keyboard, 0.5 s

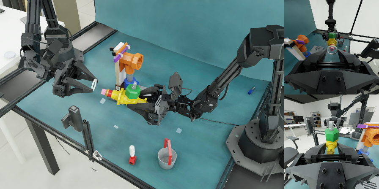R -30 629 640, -99 -8 15, 15 -1 99, 40. L -171 586 671, 95 21 -23, -23 0 -97, 42. Camera 796, 0 69 73, 100 0 0

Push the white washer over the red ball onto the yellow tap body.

R> d5 f9 s1 l2 x40 L> d8 f14 s2 l2 x6
